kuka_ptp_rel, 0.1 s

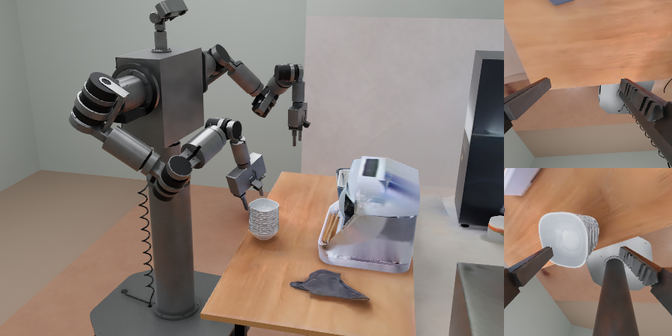R joints 145 -101 17 79 47 -84 -80, 358 -50 172, 12 30 -95, -33 -88 -33, 78. L joints -126 -59 131 -115 -51 116 -55, 380 436 250, 1 -1 -100, -1 -100 1, 78. Camera 937 -1682 922, -32 88 -34, 94 34 0

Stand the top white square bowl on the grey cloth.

R: PTP_REL {A1 0.02, A2 0.05, A3 0.01, A4 -0.07, A5 0.02, A6 0.04, A7 -0.07}
